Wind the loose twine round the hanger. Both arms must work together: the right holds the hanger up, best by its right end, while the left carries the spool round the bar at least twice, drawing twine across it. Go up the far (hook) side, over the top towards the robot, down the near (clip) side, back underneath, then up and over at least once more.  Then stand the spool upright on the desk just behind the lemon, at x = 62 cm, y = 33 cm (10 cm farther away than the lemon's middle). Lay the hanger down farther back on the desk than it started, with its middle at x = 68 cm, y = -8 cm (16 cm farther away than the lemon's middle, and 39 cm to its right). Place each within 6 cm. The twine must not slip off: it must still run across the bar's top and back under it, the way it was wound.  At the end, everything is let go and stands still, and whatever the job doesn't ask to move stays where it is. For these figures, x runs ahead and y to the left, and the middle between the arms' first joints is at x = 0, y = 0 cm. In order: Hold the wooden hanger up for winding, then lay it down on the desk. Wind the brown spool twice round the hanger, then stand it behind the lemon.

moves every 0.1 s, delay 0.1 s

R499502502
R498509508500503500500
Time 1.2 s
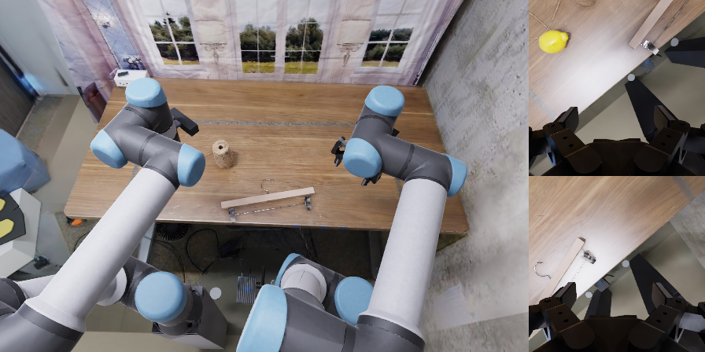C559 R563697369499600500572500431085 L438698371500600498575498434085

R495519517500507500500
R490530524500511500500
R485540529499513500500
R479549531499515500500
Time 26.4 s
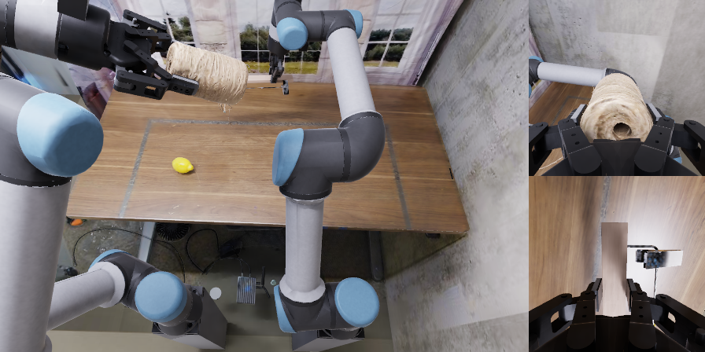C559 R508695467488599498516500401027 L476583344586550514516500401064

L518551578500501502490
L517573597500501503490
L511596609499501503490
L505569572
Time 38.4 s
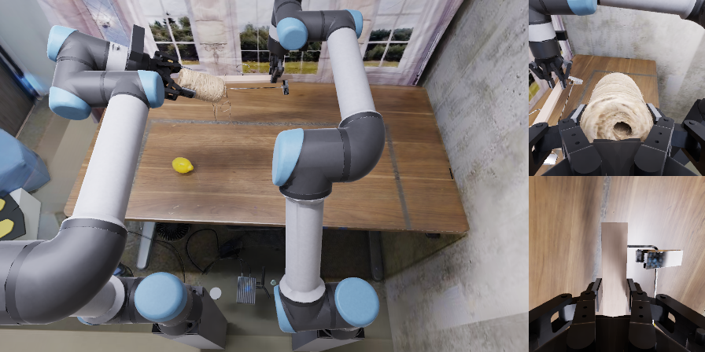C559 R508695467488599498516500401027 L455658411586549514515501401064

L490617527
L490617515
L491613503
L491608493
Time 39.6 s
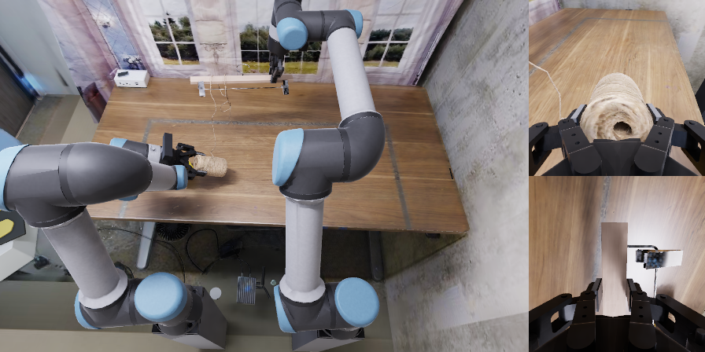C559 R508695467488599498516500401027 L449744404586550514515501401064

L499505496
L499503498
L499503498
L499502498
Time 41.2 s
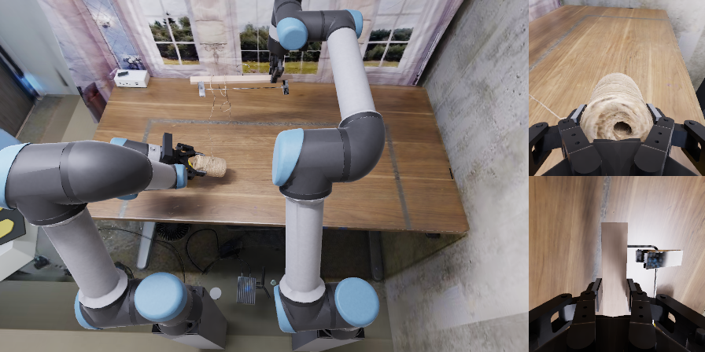C559 R508695467488599498516500401027 L448742409586550513516499401064

L490469548
L489467551
L489466554
L489467554
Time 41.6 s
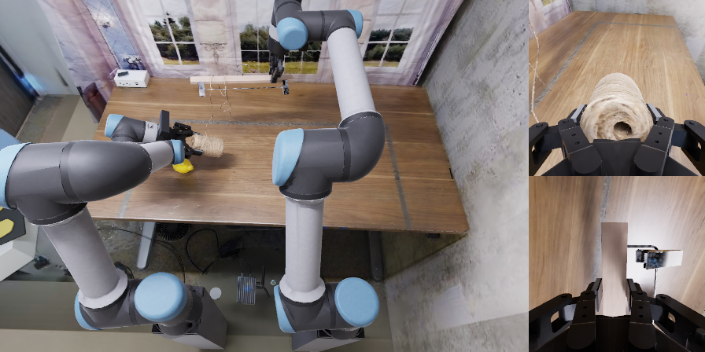C559 R508695467488599498516500401027 L445731426585550513516500401064

L489467554
L489468553
L489468553
L489468553
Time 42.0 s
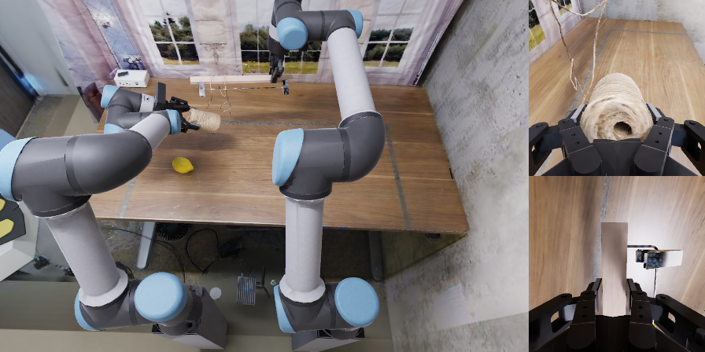C559 R508695467488599498516500401027 L442719446585550513516500401064

L489467553
L488467553
L488468553
L488468553
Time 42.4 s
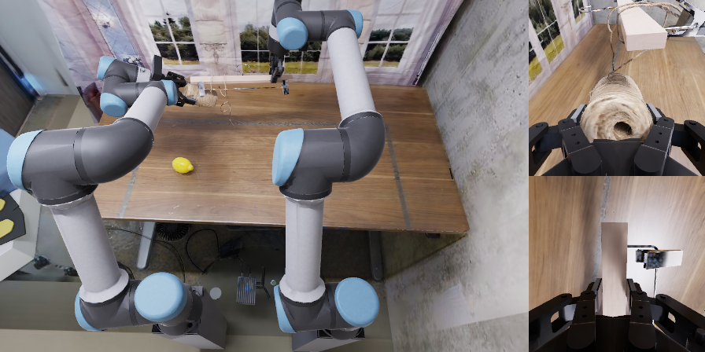C559 R508695467488599498516500401027 L438708464585550513516500401064

L491462547
L492455541
L496446525
L499442515
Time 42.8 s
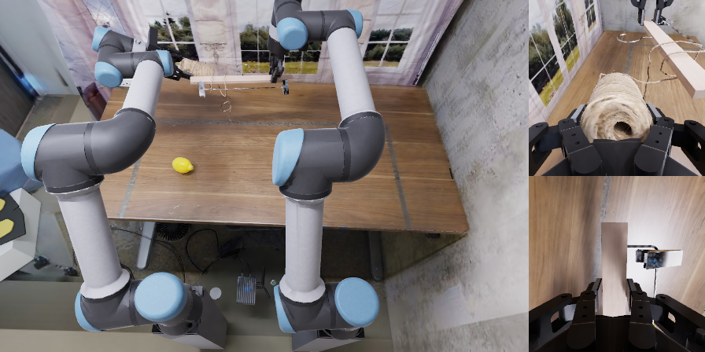C559 R508695467488599498516500401027 L436692480585550513516500401064

L504440496
L506439486
L508449474
L508457471
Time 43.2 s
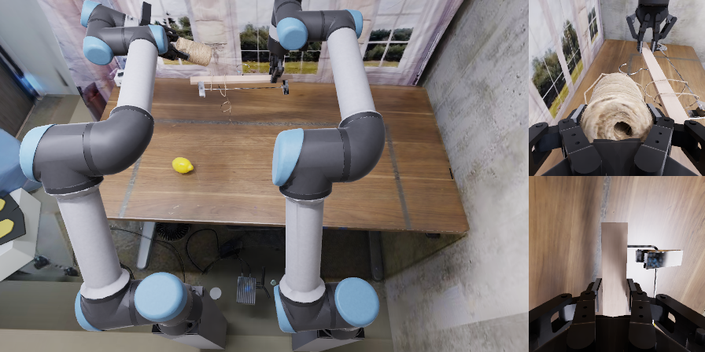C559 R508695467488599498516500401027 L437673476585550513516499401064

L508469473
L507475479
L505486488
L503492494
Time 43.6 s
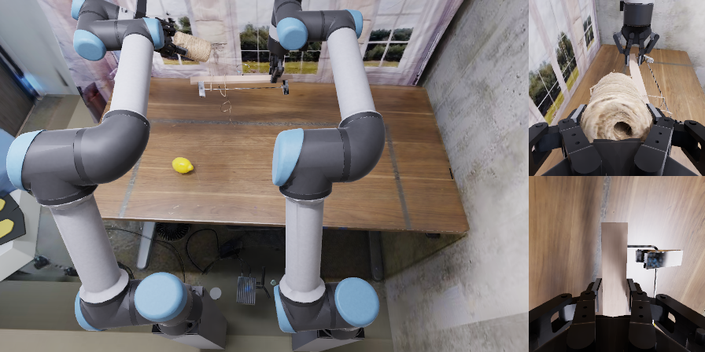C559 R508695467488599498516500401027 L439665469585550513516499401064

L502496498
L502496498
L501495499
L501495499
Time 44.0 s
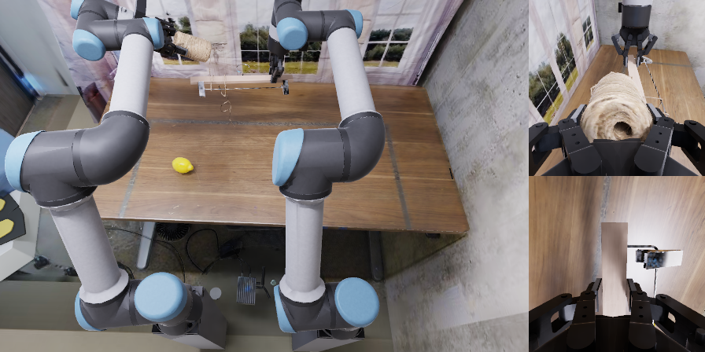C559 R508695467488599498516500401027 L439665468585550513516499401064

L501495499
L501497499
L501497499
L501498499
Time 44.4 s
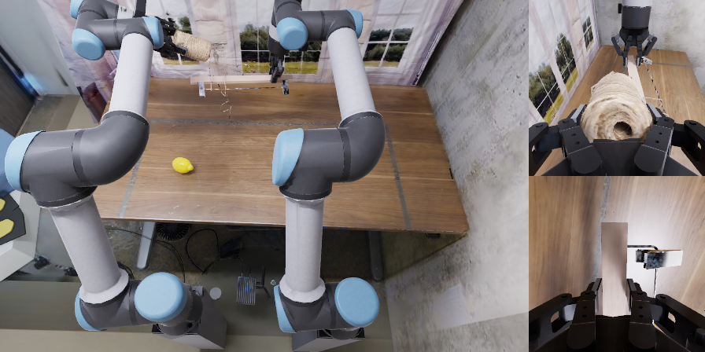C559 R508695467488599498516500401027 L439664468585550513516499401064

L501498499
hold
hold
hold
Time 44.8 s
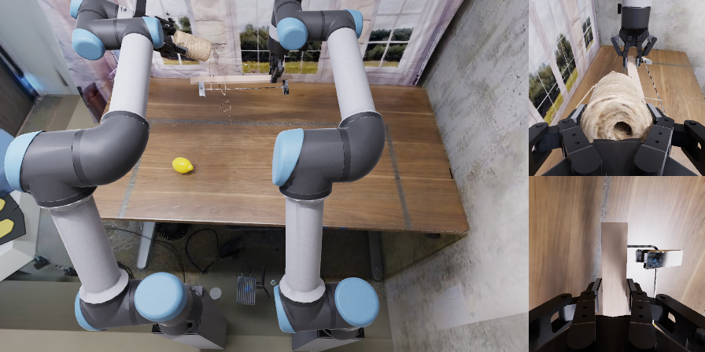C559 R508695467488599498516500401027 L439664468585550513516500401064

hold
hold
hold
hold
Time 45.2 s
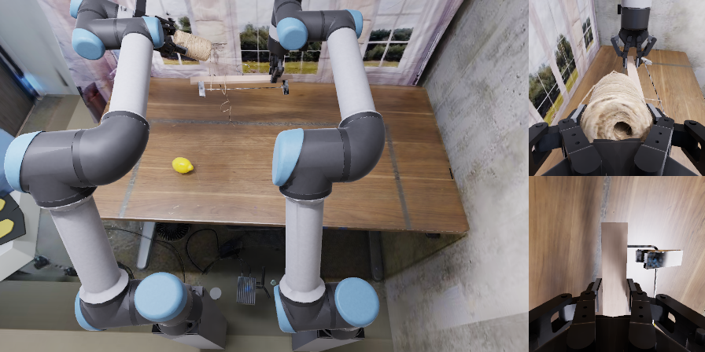C559 R508695467488599498516500401027 L439664468585550513516500401064

hold
hold
hold
hold
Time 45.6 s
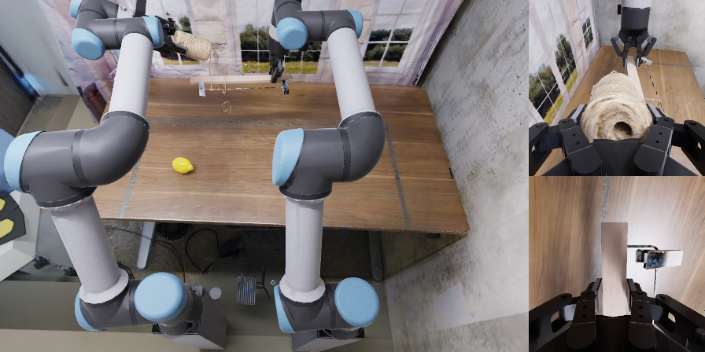C559 R508695467488599498516500401027 L439664468585550513516500401064

hold
hold
hold
hold
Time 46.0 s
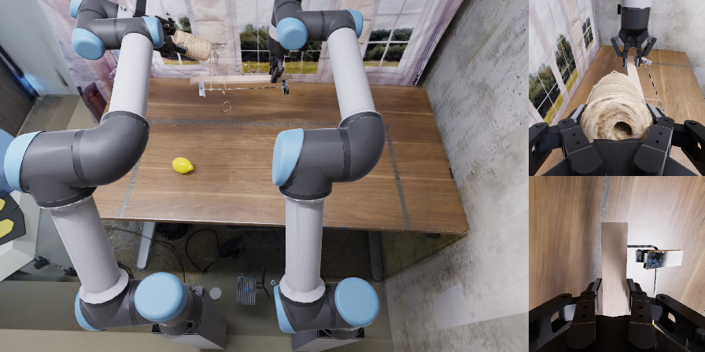C559 R508695467488599498516500401027 L439664468585550513516500401064

hold
hold
hold
hold
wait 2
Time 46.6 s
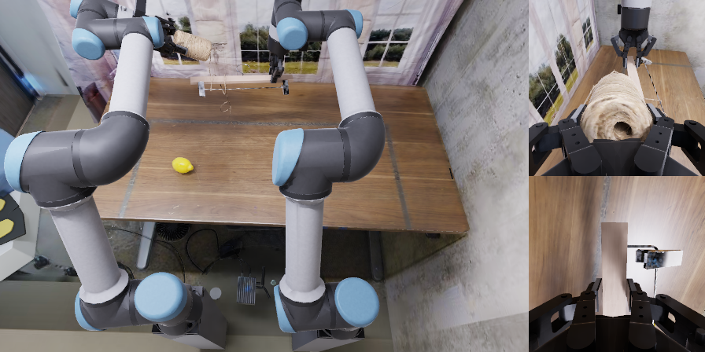C559 R508695467488599498516500401027 L439664468585550513516500401064

hold
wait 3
R503505500 L498505497499500502490
R506511501 L495509495499501503490
R508515501 L493512493499501504490
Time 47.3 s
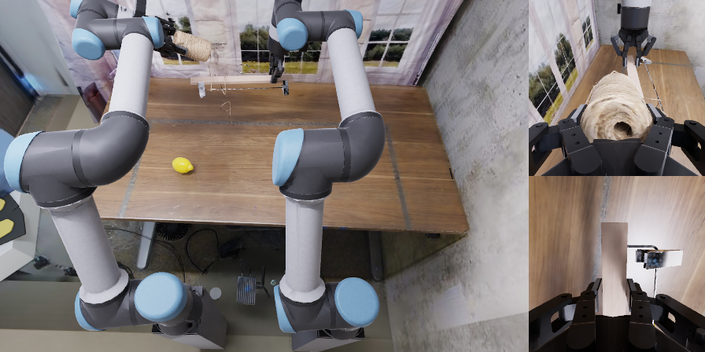C559 R509697467488599498516500401027 L439665467584552513515499401064

R508514501 L493512493500501504490
R509513500500499500490 L493513492500501505490
R509513500 L492513492501501505490
R509514500 L491512493501501504490
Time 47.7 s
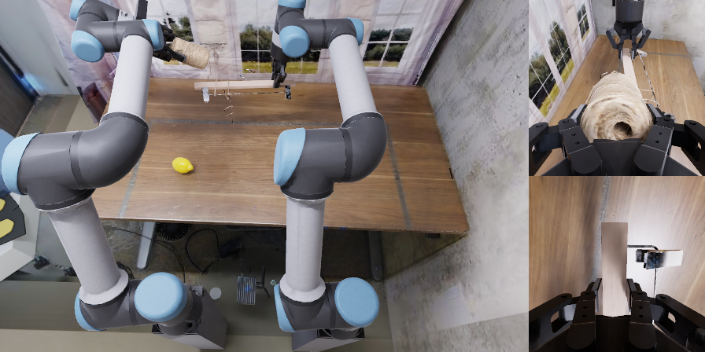C559 R511702467488599497517500401027 L437670465582557511514500401064

R508511500 L492510494500501503490
R508511500 L493510495500501504490
R509511501501499499490 L493512494500501505490
R510514501 L493513494500502506490
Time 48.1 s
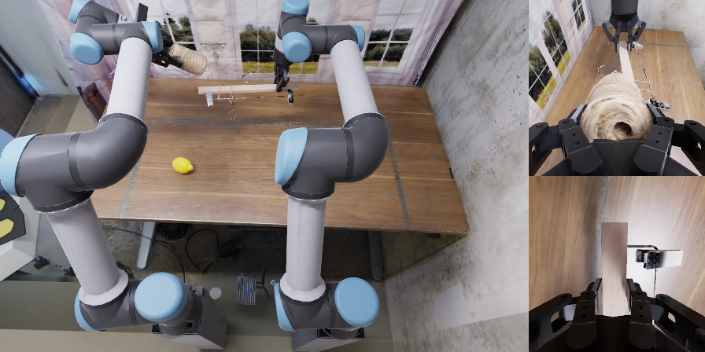C559 R514707467488599498517500401027 L434674463579561510512501401064

R510513501 L493513493500502506490
R510513500500499500490 L493513494500502506490
R509513500 L493514494500501506490
R509514500500498499490 L494513494500502506490
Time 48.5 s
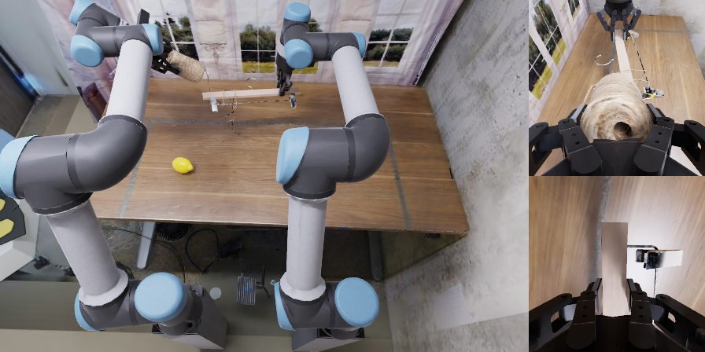C559 R517712467489599498519500402027 L432679460574566509510502401064

R509514500 L495514494500502506490
R510514501501498499490 L496514494500503506490
R510516501 L496515494500502507490
R509515501500498499490 L496515494500502507490
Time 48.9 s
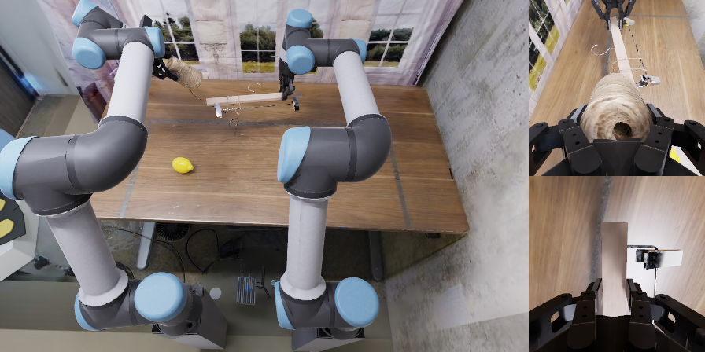C559 R519718467490599498521500402027 L430684458569572506507502400064

R509515500 L495515494501502507490
R509515500500498499490 L495515495500502506490
R510516500 L496515495500503507490
R509516501500498499490 L497515495500502507490
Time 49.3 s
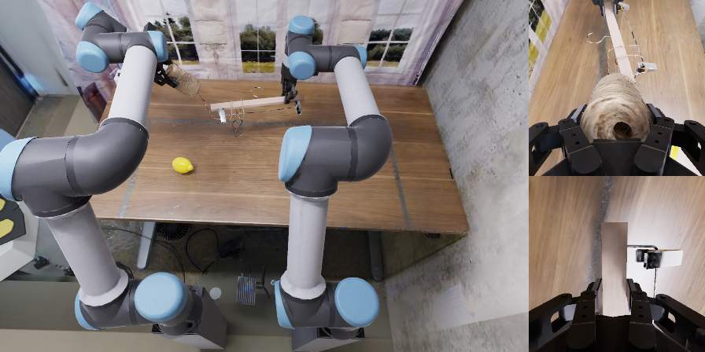C559 R522722467491600498523500403027 L429689456563577505505503400064

R509515501500499498490 L497516494500503508490
R509516501500498498490 L497516494500502507490
R510517500 L497516495500503507490
R508515500 L497513496500502506490
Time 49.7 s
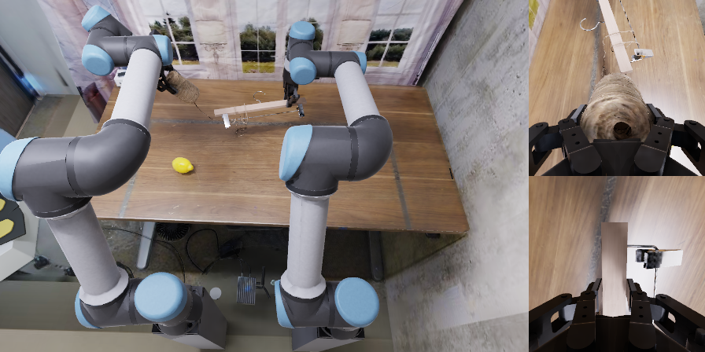C559 R524727468492600499525500403027 L427695454556583504501503400064

R508515500500499499490 L497513496500502506490
R508515500 L498514496500502507490
R509517500500498499490 L498516495500502507490
R508517500500498499490 L498516496500502507490
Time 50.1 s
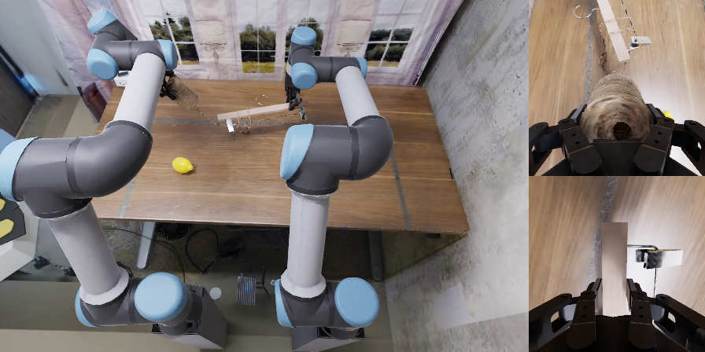C559 R527731468493600499526501403027 L427700452549587502498504400064

R508517500 L498516496500502507490
R508516500500498499490 L498514496500502507490
R508516500 L498514496500502507490
R507516500500498499490 L498515496500502506490
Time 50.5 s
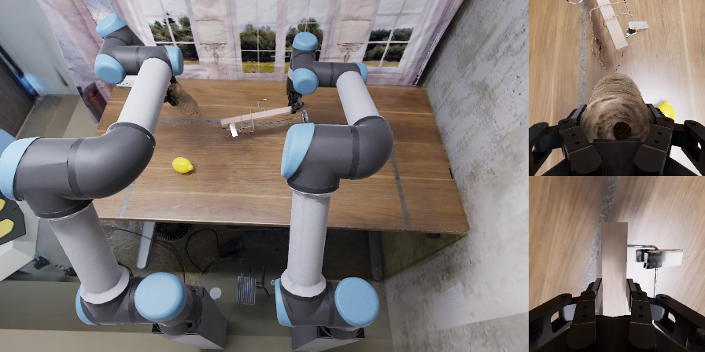C559 R529736468494600499529501404027 L426705451541591501496503400064

R507516500 L499517497500502506490
R507516500499498498490 L499517496500502506490
R508516500 L499516496500502507490
R508516500500498499490 L499516496500503507490
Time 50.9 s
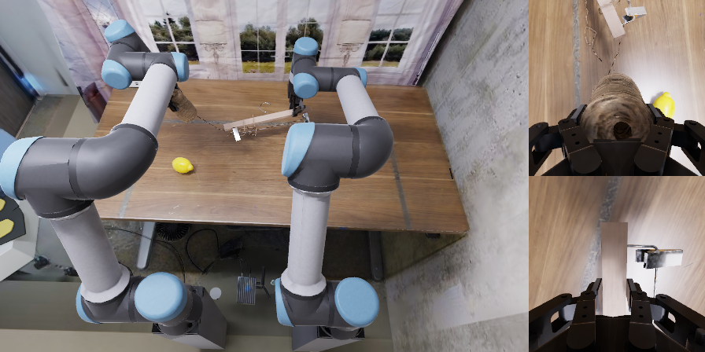C559 R531741468496600499531500405027 L425711449534594500493503400064

R506511500 L499511498501502505490
R505511500 L499511498501502504490
R505511500499500499490 L499512498500501504490
R506515500499499499490 L500516497500502506490
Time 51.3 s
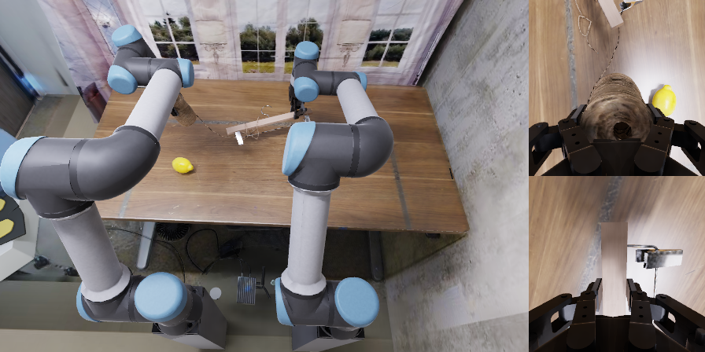C559 R532744468496600500532501405027 L425716448528596500490503401064

R506515500 L499517497500502506490
R506514500500498499490 L499518497500502506490
R506514500 L499518497499502506490
R506514500 L500517497500502506490
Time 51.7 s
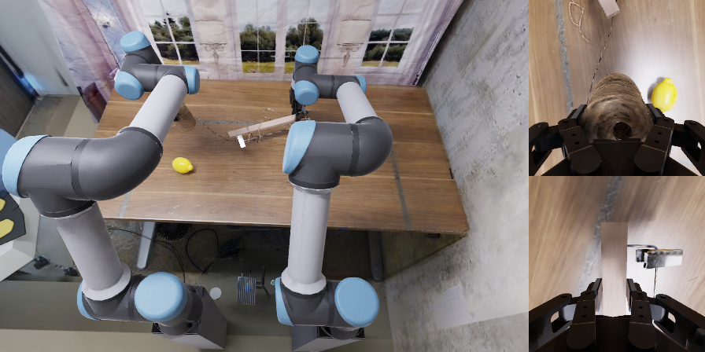C559 R534748468497600500534500406027 L424721447520598500488502401064

R506514500500499499490 L500518498500502505490
R506514499 L500518498500501505490
R506514499 L500518498499501505490
R505514499 L500519497499501505490
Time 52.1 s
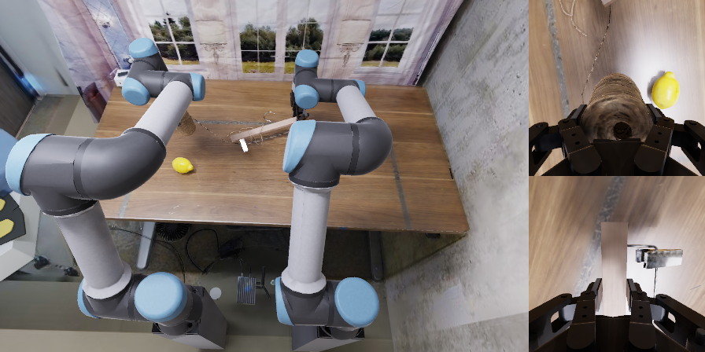C559 R535752468498600500535501406027 L425727446514599500486502401064

R505514500500499499490 L499519498499502505490
R505515499 L499520498500502505490
R506515499 L500521498499502505490
R505513499 L500519498499501504490
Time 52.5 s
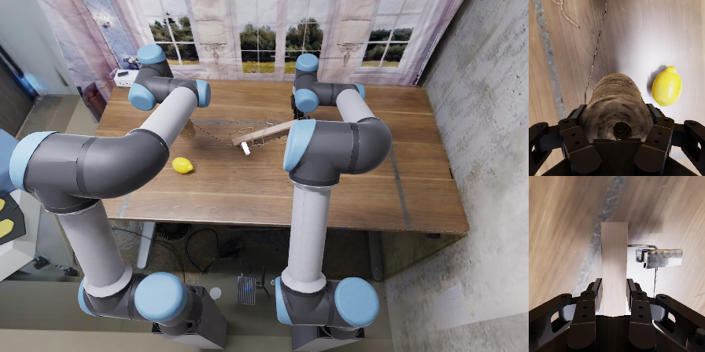C559 R536756468499600501536501407027 L424732445508600500483501401064

R504512499 L500518499499501503490
R503512499 L499519499500501503490
R503513499 L500521498
R504513500 L500522498499501503490
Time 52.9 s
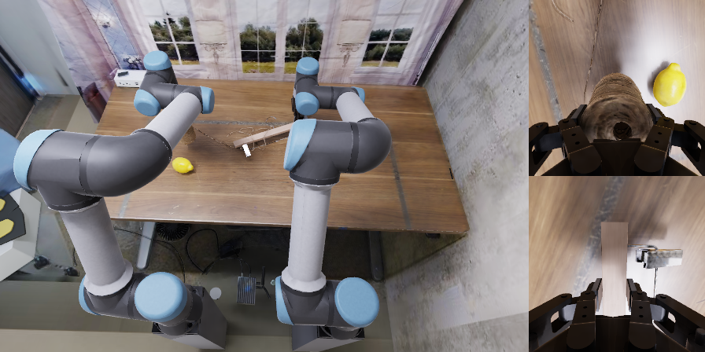C559 R537759468499600501536501407027 L424737445504600500482501402064

R504514499 L500522498
R504514499499499500490 L499522499499501503490
R504514499 L499521498499500503490
R504511499 L500518499
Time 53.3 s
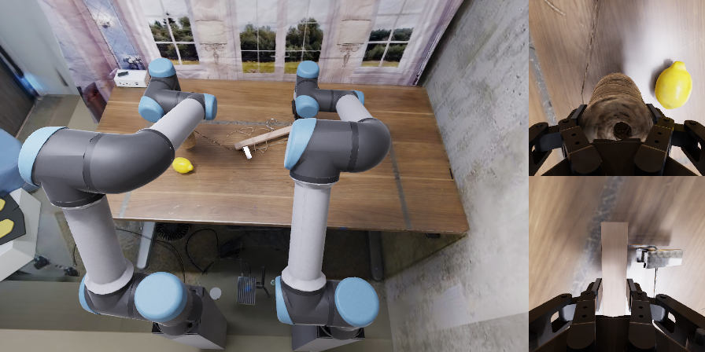C559 R538763468499600500537500407027 L424743444501600500481500402064

R503510500 L500517499
R503509499 L499517500
R502510499 L499517499
R502508499 L499515499
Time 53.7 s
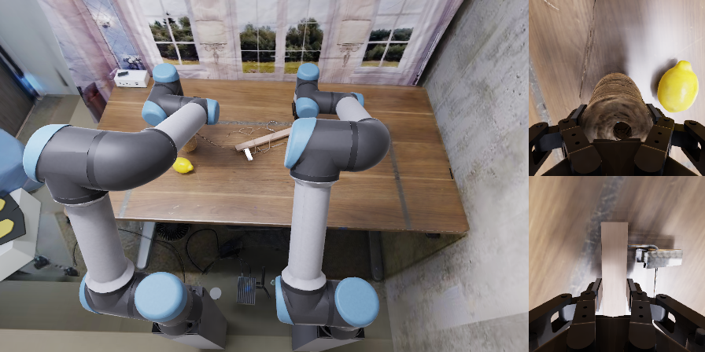C559 R538765468499600500537500407027 L424748444500600500482500402064

R502508499 L499512499
R502507499 L499511499
R501506499 L499509500
R501505499 L499508500
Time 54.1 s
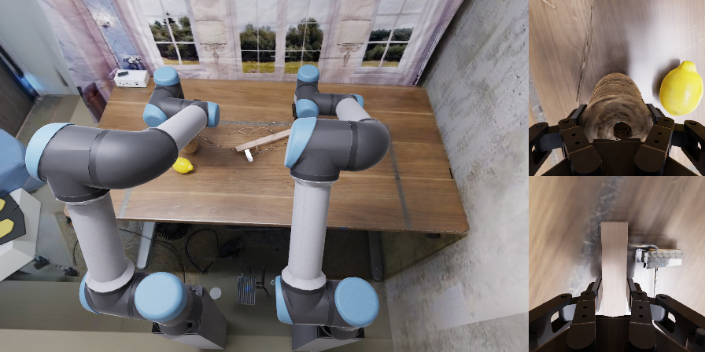C559 R539766468499600500537500407027 L424750444500600500482500402064

R501504499500500500517 L499506500499501500521
R501503499500500500517 L499505500500501500521
R501503499500500500517 L499505500500500500521
R501502499499500500509 L499504500500499500515
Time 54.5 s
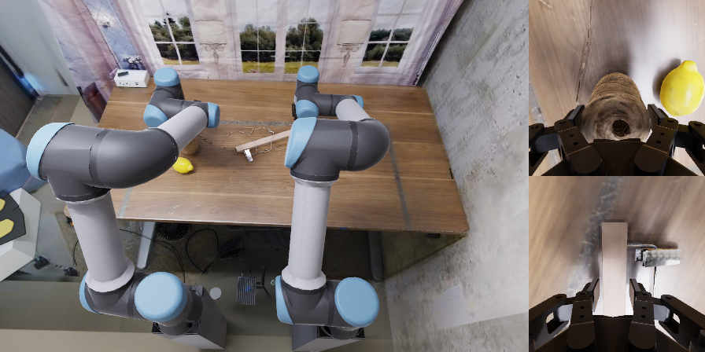C559 R539767468499600500537501407044 L424751444500600500481500402083

R501502499 L499503500
R501502499 L499503500
R501502500 L499503500
R501502500 L499503500
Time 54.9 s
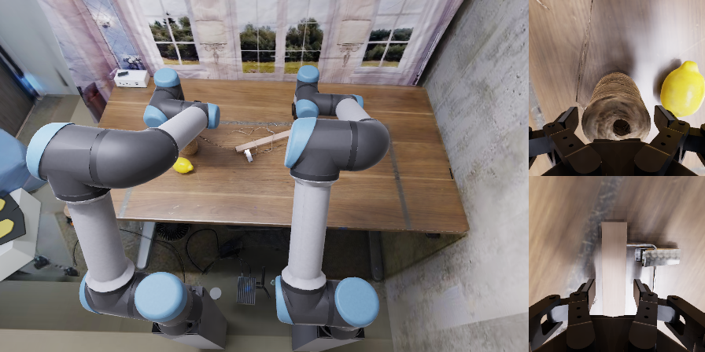C559 R539767468499600500537500407044 L424751444500600500481500402085

R501502500 L499503500
R501502500
hold
hold
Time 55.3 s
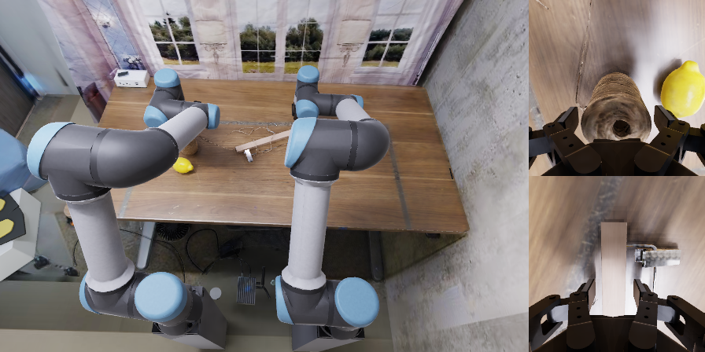C559 R539767468499600500537500407044 L424751444500600500481500402085

R501492500 L500493500
R501484500 L500485500
R501469500 L500469500
R500459501 L500459501
